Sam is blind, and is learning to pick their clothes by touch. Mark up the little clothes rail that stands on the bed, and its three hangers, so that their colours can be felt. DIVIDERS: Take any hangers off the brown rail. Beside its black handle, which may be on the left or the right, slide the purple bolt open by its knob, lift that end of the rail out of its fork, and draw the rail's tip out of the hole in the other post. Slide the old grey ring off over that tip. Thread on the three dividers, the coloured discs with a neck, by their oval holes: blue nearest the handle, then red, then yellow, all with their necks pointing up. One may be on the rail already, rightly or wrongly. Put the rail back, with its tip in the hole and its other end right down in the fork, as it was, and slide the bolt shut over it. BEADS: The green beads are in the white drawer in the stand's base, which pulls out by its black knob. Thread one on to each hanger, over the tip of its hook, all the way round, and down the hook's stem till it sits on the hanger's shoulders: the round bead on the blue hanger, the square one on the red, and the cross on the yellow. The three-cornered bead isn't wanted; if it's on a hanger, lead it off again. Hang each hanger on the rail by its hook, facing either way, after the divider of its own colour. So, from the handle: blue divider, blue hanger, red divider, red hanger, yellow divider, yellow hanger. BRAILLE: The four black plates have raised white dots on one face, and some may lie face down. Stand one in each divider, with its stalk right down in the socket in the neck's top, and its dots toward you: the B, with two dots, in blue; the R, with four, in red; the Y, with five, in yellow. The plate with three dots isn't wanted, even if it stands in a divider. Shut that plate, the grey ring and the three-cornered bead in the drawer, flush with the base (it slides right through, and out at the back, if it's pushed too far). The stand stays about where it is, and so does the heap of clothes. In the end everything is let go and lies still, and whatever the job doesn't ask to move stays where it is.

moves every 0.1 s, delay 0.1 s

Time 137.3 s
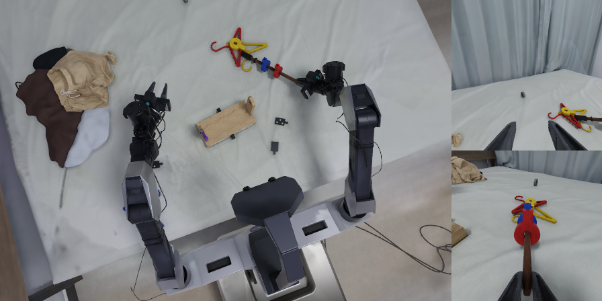C581 R568802368440566545559500580010 L441748345515533593599500484035

R492498504
R492498505
R493498504
R494498503
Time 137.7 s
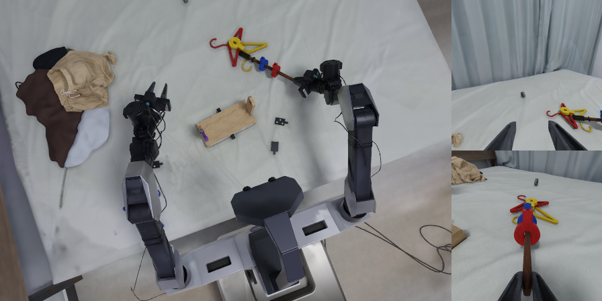C581 R566802369439566544559500581010 L441748345515533593599500484035

R496498502
R497497502
R498497502
R499497501
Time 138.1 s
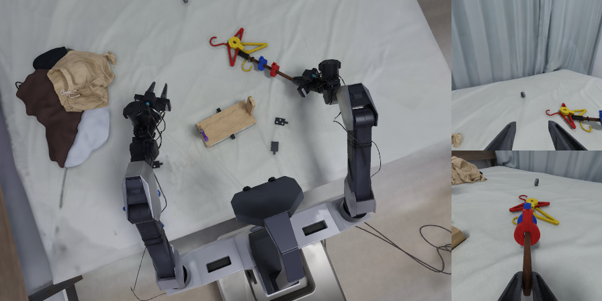C581 R565803370439566544559500581010 L441748345515533593599500484035

R499498501
R499497501
R499498501
R499498501
R499498501
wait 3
R502495499501499500491
R505493497
R511492494
R514493493
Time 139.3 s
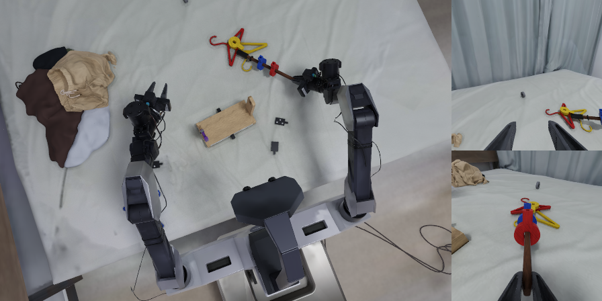C581 R565800369438565544558500582010 L441748345515533593599500484035

R517495493
R517496493500502499491
R518498494
R519499494
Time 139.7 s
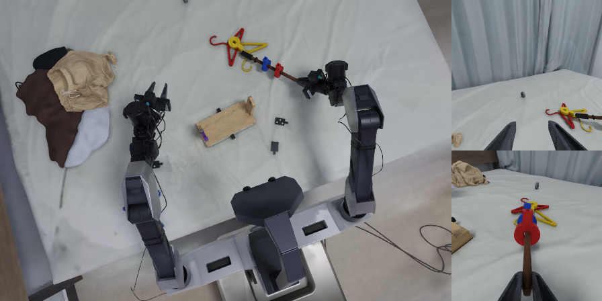C581 R570798367438565544558500581010 L441748345515533593599500484035

R519502494500502499491
R518504495
R512504496
R510507497
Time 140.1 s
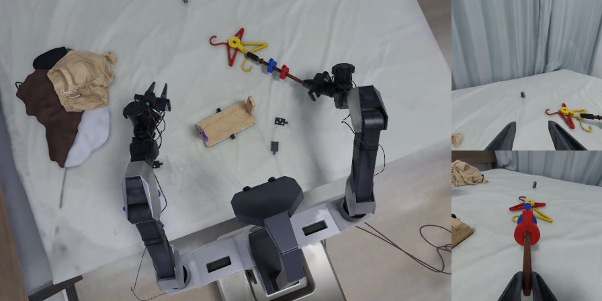C581 R575798365439565545560500580010 L441748345515533593599500484035

R508509497
R509510497
R509511496
R507509497
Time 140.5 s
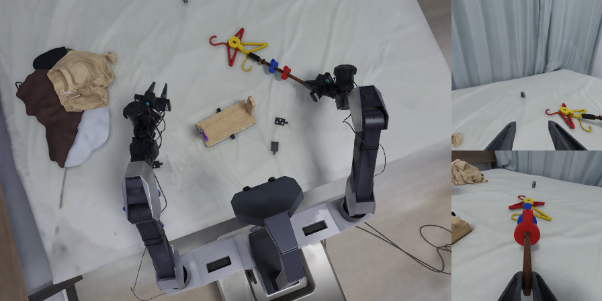C581 R577800364439565546560499580010 L441748345515533593599500484035

R505509498
R504511498
R504511498
R504509497
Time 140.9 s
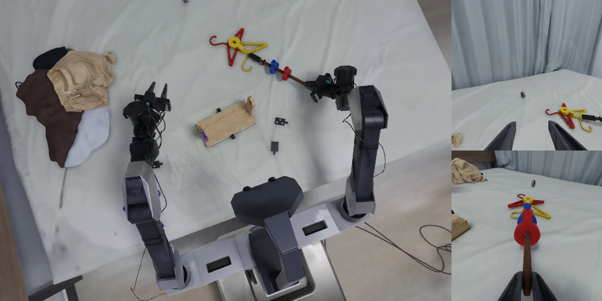C581 R577802364439565546560499580010 L441748345515533593599500484035

R504505498
R504504498
R503504498
R504504498
R503503498
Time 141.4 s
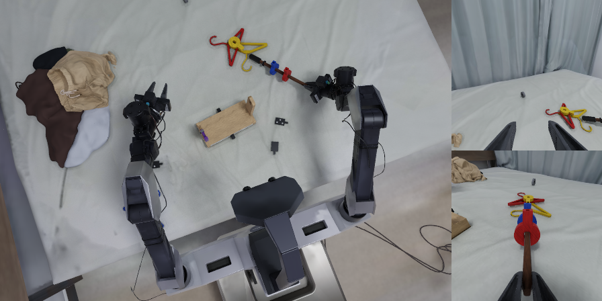C581 R578803364440565546560499580010 L441748345515533593599500484035

R502502499
hold
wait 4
R498500501500501500506
R497500502
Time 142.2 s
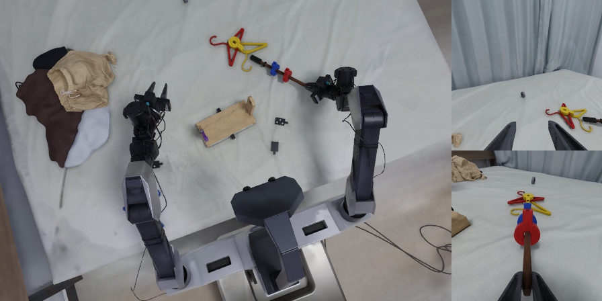C581 R578803364440566546560499580010 L441748345515533593599500484035

R496500503
R496501503
R494501504
R494501504
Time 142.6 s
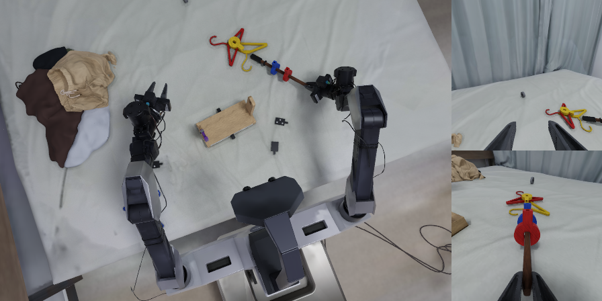C581 R578803365441566546561499579010 L441748345515533593599500484035

R494501504
R495502504
R494501504500500501500
R494501504
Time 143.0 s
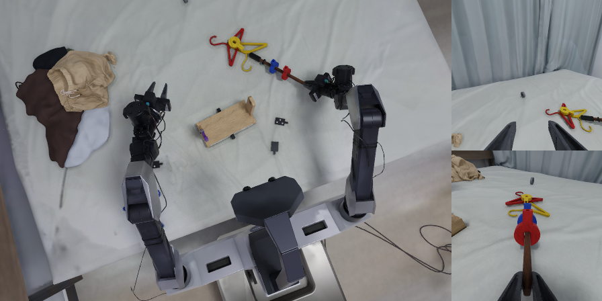C581 R577804366440565547561499579010 L441748345515533593599500484035

R495501505
R495501506
R496501507
R495500507
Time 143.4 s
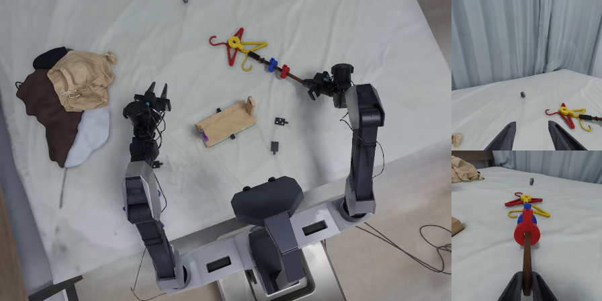C581 R576804368440565547561499580010 L441748345515533593599500484035

R495500509
R494501510
R490501516500501500500
R486501521
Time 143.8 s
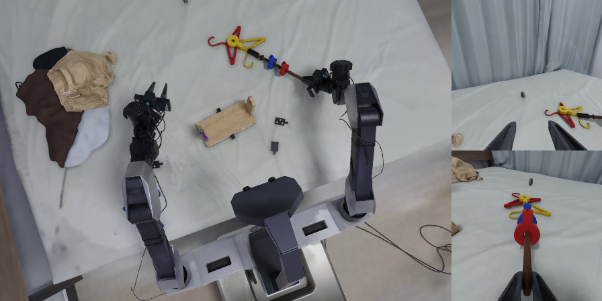C581 R575804372440565547561499579010 L441748345515533593599500484035

R481500520
R478501516500501501500
R473502509
R470502505
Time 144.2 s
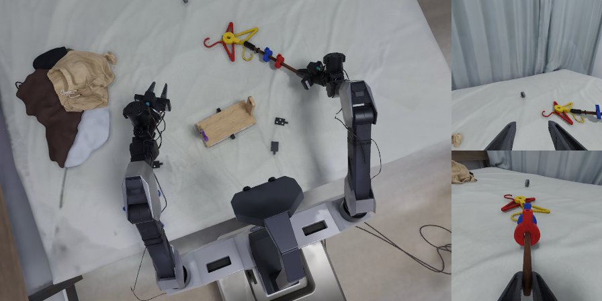C581 R569804379441565548563499578010 L441748345515533593599500484035

R469501499
R471499496500500500500
R479499496
R482499496
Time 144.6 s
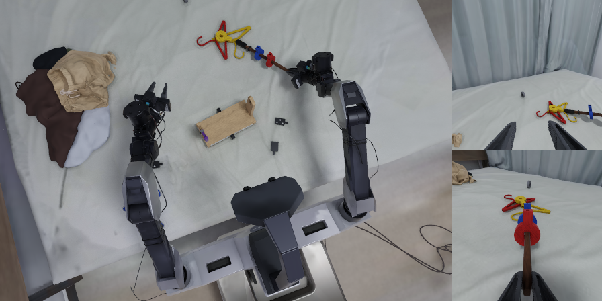C581 R560804380442565549563499578010 L441748345515533593599500484035

R484499497
R483499497
R484499496500500501500
R489500497
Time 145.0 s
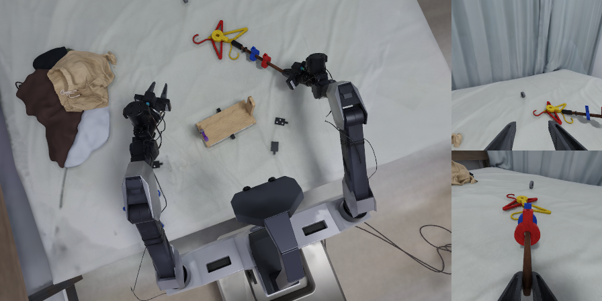C581 R555804379442565549563499577010 L441748345515533593599500484035

R490499498
R490498499
R488499498
R488499498
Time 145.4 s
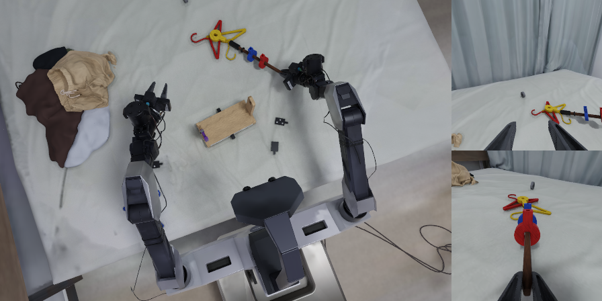C581 R553804378442565549563499577010 L441748345515533593599500484035

R490499499
R494499499
R496499499
R497499500
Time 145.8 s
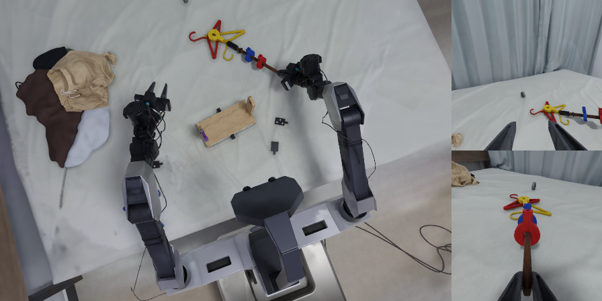C581 R551804378441565549563499577010 L441748345515533593599500484035

R496499500
R496500499
R497500499
hold
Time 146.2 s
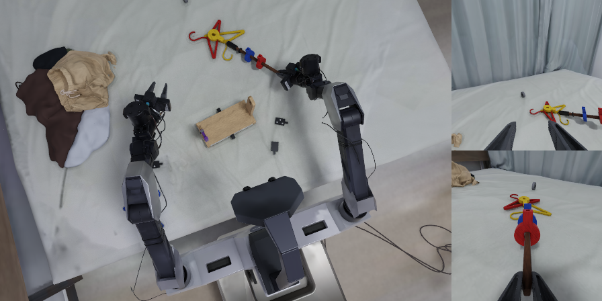C581 R550804378441565549563499577010 L441748345515533593599500484035

hold
hold
hold
R499500499
R498501497499501500500
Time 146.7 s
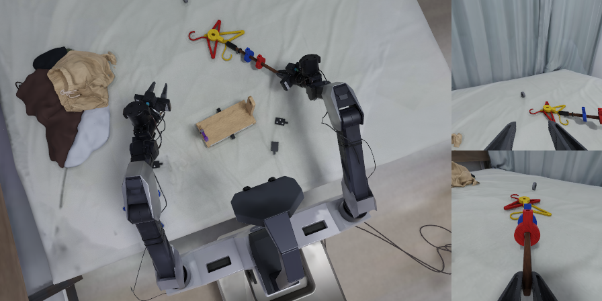C581 R550804378441565549563499577010 L441748345515533593599500484035

R495500497
R493499496
R493500496
R493500496
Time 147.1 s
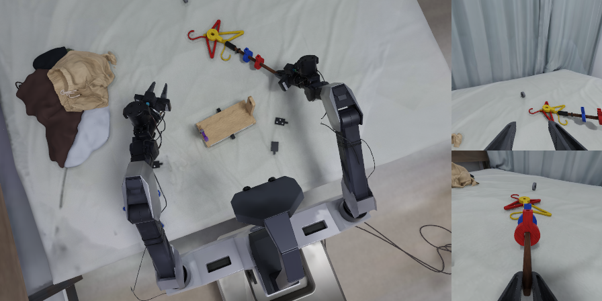C581 R548803377442565549564499577010 L441748345515533593599500484035

R490501497
R486501496500501500500
R484502495
R483501496
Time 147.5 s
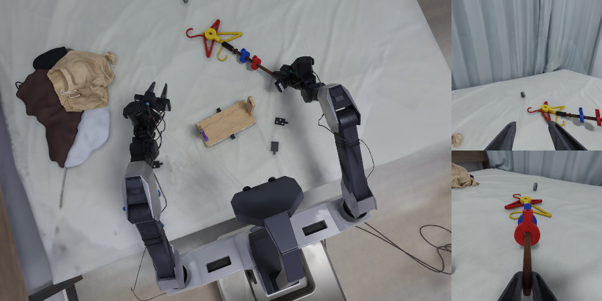C581 R544803376442565550565499576010 L441748345515533593599500484035

R484501497
R485501497499501500500
R485502497
R484501498
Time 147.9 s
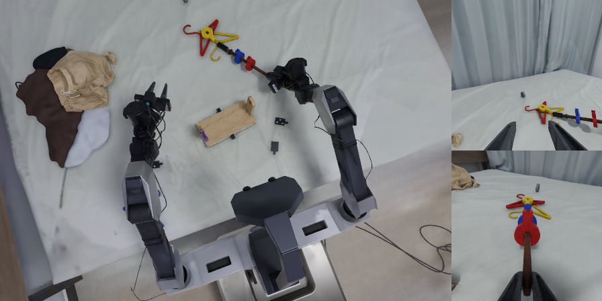C581 R538803375443565550566500575010 L441748345515533593599500484035

R484502499
R484502499500501499500
R485502500
R485502500
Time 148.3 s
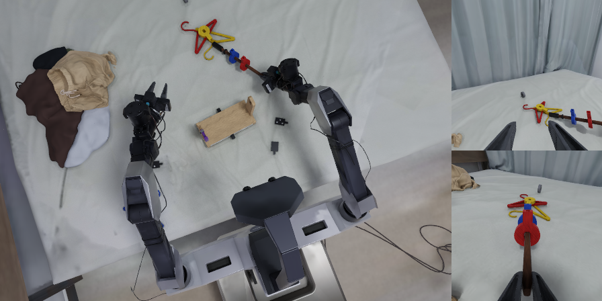C581 R532803375443565551566499575010 L441748345515533593599500484035

R491502500
R493502500
R494502500
R493502500499501500500
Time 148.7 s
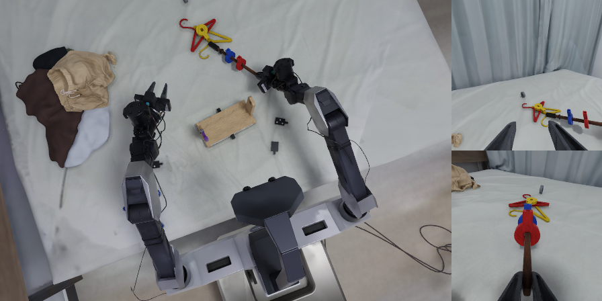C581 R528803376444565551567499575010 L441748345515533593599500484035

R493502500
R493502501
R493502501
R495502500
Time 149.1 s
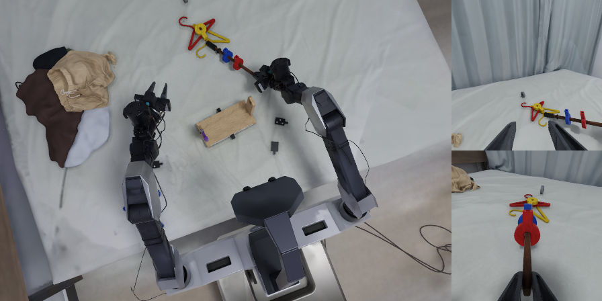C581 R525803376444565551567500574010 L441748345515533593599500484035

R498502500
hold
R501502500
hold
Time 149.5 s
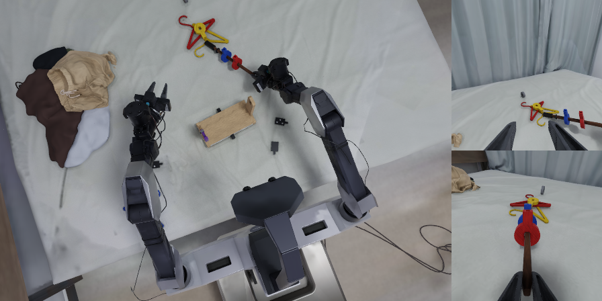C581 R524803376444565551567500574010 L441748345515533593599500484035

R501502500
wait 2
R501500498
R502499496
R504498496501500501500
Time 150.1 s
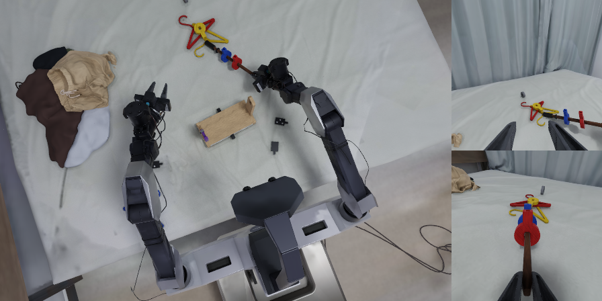C581 R524803376444565551567500574010 L441748345515533593599500484035

R506499496
R504498498503501503500
R502496499505501505500
R501496500506501506500
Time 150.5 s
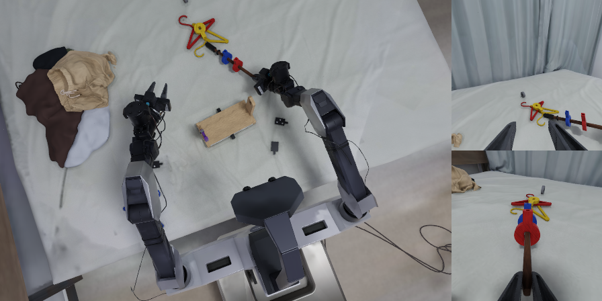C581 R525805374442563552567500574010 L441748345515533593599500484035

R501496500506500506500
R501496501506500506500
R502497501506501506500
R502498501506501506500
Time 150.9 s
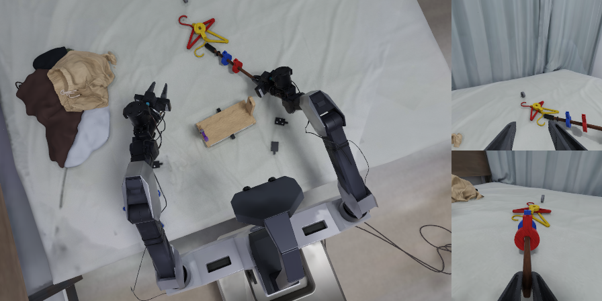C581 R524804373438554557567500574010 L441748345515533593599500484035

R502498501506501506500
R503498501506501506500
R503499500506500505500
R502499500505500505500
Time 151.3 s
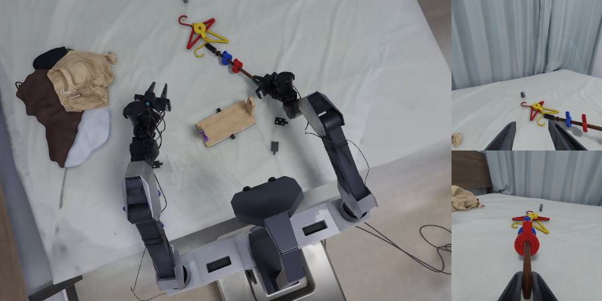C581 R524804372434544561568500573010 L441748345515533593599500484035

R502498500505501506500
R502498501505501505500
R502499501505500504500
R502499501503500502500
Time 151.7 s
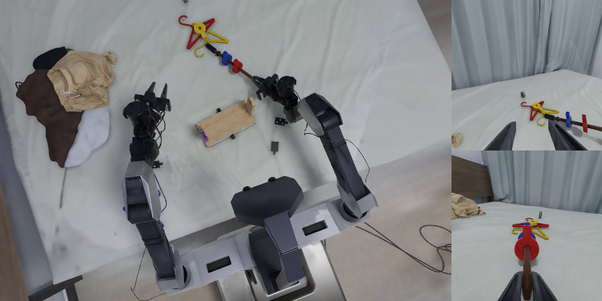C581 R524804372432536564568500573010 L441748345515533593599500484035

R503499501
R502497502
R502497502
R502497502
R502498502
R502498502
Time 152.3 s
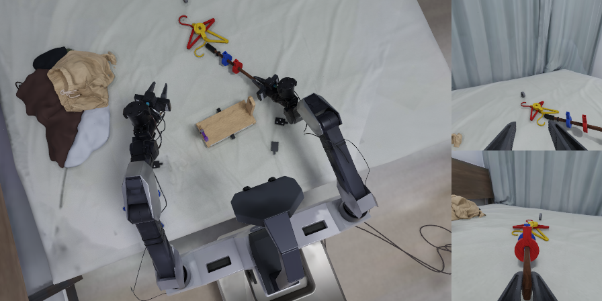C581 R524804372431534564568500573010 L441748345515533593599500484035

R501498501
R500498500
hold
hold
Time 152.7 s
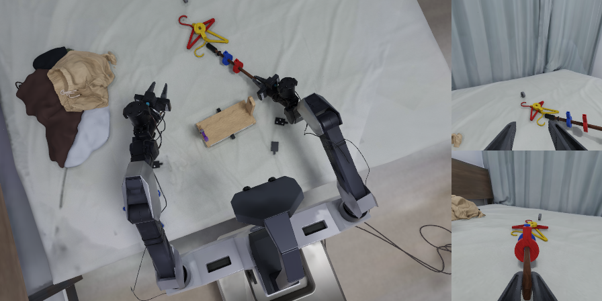C581 R525804372432534565568499573010 L441748345515533593599500484035

hold
hold
R500500500500500500490
hold
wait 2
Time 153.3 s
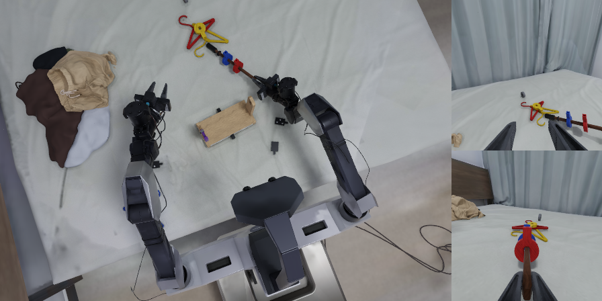C581 R525804372432534565568499573010 L441748345515533593599500484035

R499497500
R497494500
R495491501
R494489502
R492489504
R490490504
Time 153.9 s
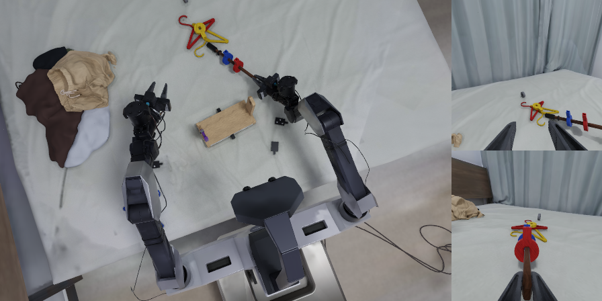C581 R524802373432535565569500573010 L441748345515533593599500484035

R490496505
R489500504
R490502504
R491505504
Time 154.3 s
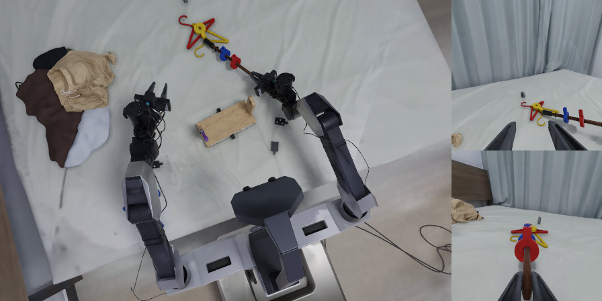C581 R522800375432534565569499572010 L441748345515533593599500484035

R492504505
R492504505
R493503504
R493503503
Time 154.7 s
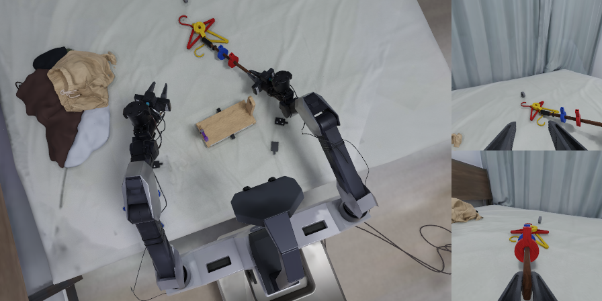C581 R519801378432534565569499573010 L441748345515533593599500484035

R494502504
R494502504
R494501504
R494502503
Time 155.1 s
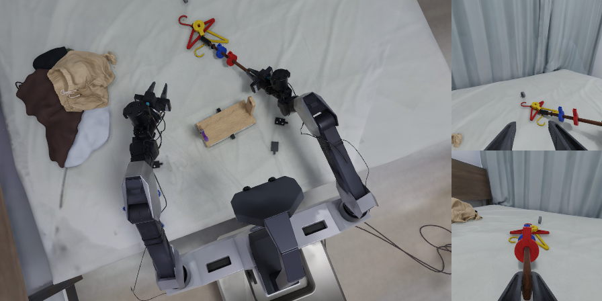C581 R518801380432534565569499573010 L441748345515533593599500484035

R493501503499500500491
R492502503
R492501502
R492502502
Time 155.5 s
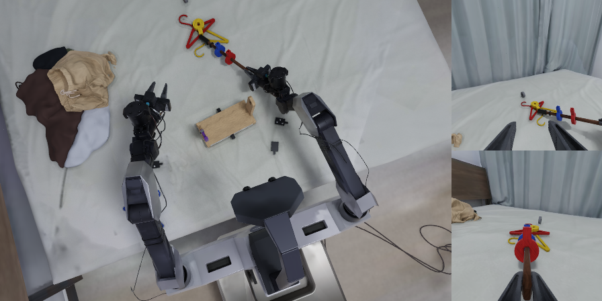C581 R516801381432535565569499572010 L441748345515533593599500484035

R491502502500501500491
R491501502
R492502501
R493502501
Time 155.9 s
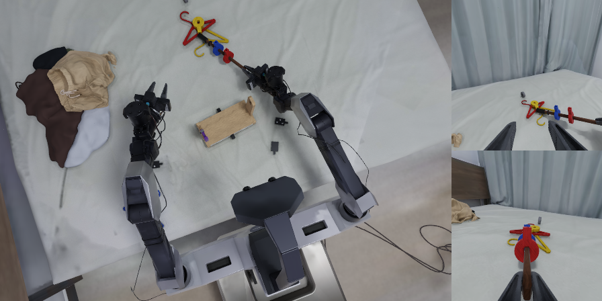C581 R514801383433535566570499572010 L441748345515533593599500484035

R495502500
R496501499
R497501499
R497500499
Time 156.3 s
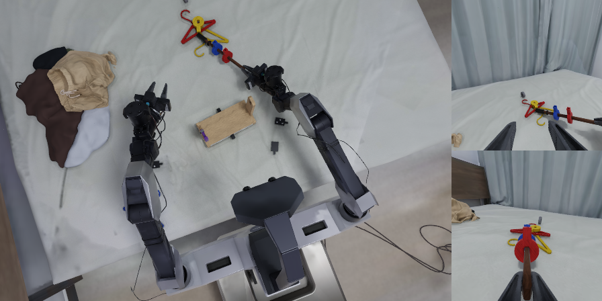C581 R513801383433535566570499572010 L441748345515533593599500484035

R498500499
R498500499
R498500499
hold
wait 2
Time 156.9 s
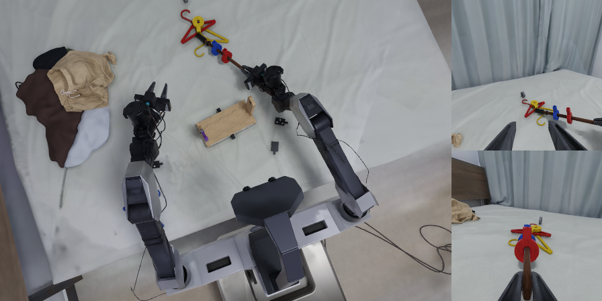C581 R512801383433535565570499572010 L441748345515533593599500484035

hold
R504498498
R507496496
R513494496
R515492496501501501491
R519491501
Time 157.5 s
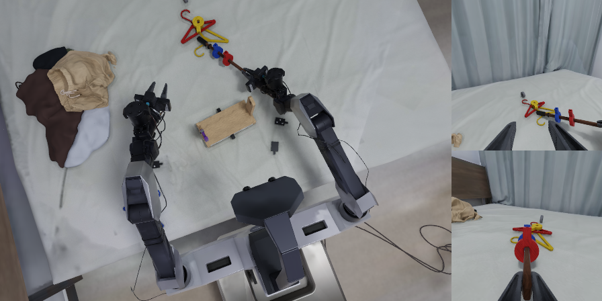C581 R514801380433535565569500572010 L441748345515533593599500484035

R520493504
R520494507
R520496509
R518498511
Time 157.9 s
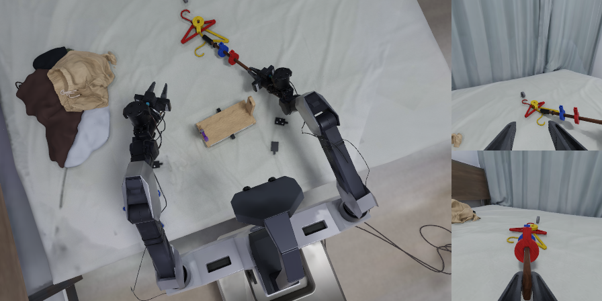C581 R521800381433535565570500572010 L441748345515533593599500484035

R517499512
R515500513
R515502514
R513504515
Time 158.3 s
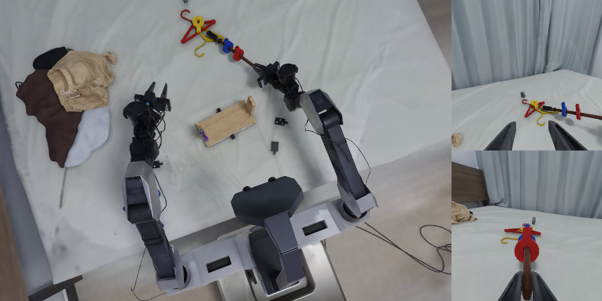C581 R526799385433534566570500572010 L441748345515533593599500484035

R512504516
R507505515
R502507514
R498506509
